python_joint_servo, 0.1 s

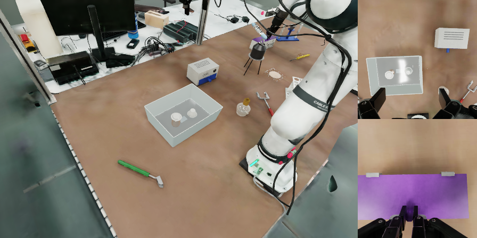R joints 6 27 4 -114 -8 148 23, 632 -409 102, 16 -2 -99, -9 -100 0, 15. L joints -1 0 2 -89 -2 86 3, 541 537 486, -3 -4 -100, -3 -100 5, 89. Camera -57 1133 788, 48 -45 -76, -62 -78 7
right.servo_j([0.110, 0.469, 0.076, -1.991, -0.137, 2.575, 0.394])
right.gripper.move(0.015)
left.servo_j([-0.020, 0.002, 0.033, -1.552, -0.030, 1.506, 0.059])
left.gripper.move(0.089)

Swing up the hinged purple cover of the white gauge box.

right.servo_j([0.071, 0.541, 0.107, -1.799, -0.062, 2.312, 0.330])
right.gripper.move(0.000)
